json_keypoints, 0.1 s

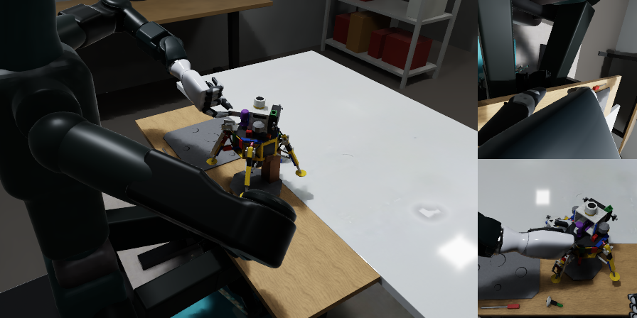R 242 -125 82, -8 69 -71, -13 70 70, 29, tips -29 57 214, -22 101 208, -28 67 143, -46 80 131, -69 90 130. L 425 1 240, 60 -58 -55, -69 -72 0, 11, tips 9 78 217, 3 111 213, 16 74 153, 34 84 140, 58 94 142. Camera -34 -789 747, 42 69 -58, 85 -52 -1
{"right": {"points": [251.4, -208.8, 167.5, 245.1, -142.6, 64.7, 238.6, -108.2, 98.8], "thumb": [-29.3, 56.6, 214.3], "index": [-21.9, 101.4, 207.6], "middle": [-28.0, 66.8, 143.3], "ring": [-45.8, 79.9, 130.8], "little": [-69.2, 89.6, 130.0]}, "left": {"points": [352.3, 70.6, 305.7, 414.1, -10.2, 240.2, 435.6, 12.3, 240.1], "thumb": [8.9, 78.3, 216.7], "index": [2.6, 111.1, 212.7], "middle": [15.7, 73.5, 152.9], "ring": [34.2, 84.2, 140.5], "little": [58.2, 94.2, 142.2]}}

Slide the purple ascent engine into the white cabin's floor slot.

{"right": {"points": [251.4, -208.7, 167.6, 245.4, -144.3, 63.0, 238.3, -106.5, 100.4], "thumb": [-29.4, 57.0, 214.2], "index": [-22.0, 101.1, 207.6], "middle": [-27.9, 66.8, 143.1]}, "left": {"points": [355.5, 66.2, 303.3, 419.9, -11.3, 237.4, 433.9, 2.9, 237.3]}}
